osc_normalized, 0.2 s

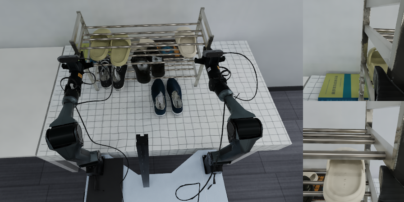R 492 -266 318, 100 5 -2, 5 -100 3, 18. L 462 364 314, 100 6 -2, 6 -100 3, 18. Camera -187 24 978, 50 -1 -87, -1 -100 1

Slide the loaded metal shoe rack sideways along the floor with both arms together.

[0.000, -0.010, 0.012, -0.025, -0.009, -0.005, 1.00, -0.001, -0.004, 0.001, -0.026, -0.007, -0.002, 1.00]
